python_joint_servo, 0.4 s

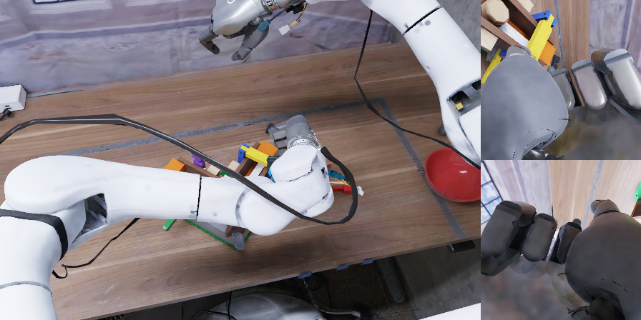R joints 13 -30 -43 -69 -32 51 47, 656 -17 366, 29 7 -95, -51 -83 -22, 25, tips -31 -140 247, -30 -176 249, -8 -135 151, 11 -139 143, 32 -146 135. L joints -22 19 104 -119 66 31 -74, 489 -90 207, 44 44 -78, 73 -68 3, 38, tips -23 144 242, -22 189 241, 0 141 147, 18 144 139, 35 150 128. Camera 48 86 883, 55 -12 -83, -21 -98 0
right.servo_j([0.229, -0.524, -0.758, -1.207, -0.557, 0.888, 0.817])
right.gripper.move(0.025)
right.move_thumb(-0.031, -0.140, 0.247)
right.move_index(-0.030, -0.176, 0.249)
right.move_middle(-0.008, -0.135, 0.151)
right.move_ring(0.011, -0.139, 0.143)
right.move_little(0.032, -0.146, 0.135)
left.servo_j([-0.390, 0.329, 1.817, -2.078, 1.156, 0.544, -1.299])
left.gripper.move(0.038)
left.move_thumb(-0.023, 0.144, 0.242)
left.move_index(-0.022, 0.189, 0.241)
left.move_middle(0.000, 0.141, 0.147)
left.move_ring(0.018, 0.144, 0.139)
left.move_little(0.035, 0.150, 0.128)

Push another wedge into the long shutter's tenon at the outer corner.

right.servo_j([0.212, -0.532, -0.749, -1.213, -0.542, 0.877, 0.813])
left.servo_j([-0.385, 0.330, 1.810, -2.088, 1.152, 0.562, -1.275])
left.gripper.move(0.041)
left.move_thumb(-0.023, 0.144, 0.241)
left.move_index(-0.022, 0.188, 0.241)
left.move_ring(0.018, 0.145, 0.138)
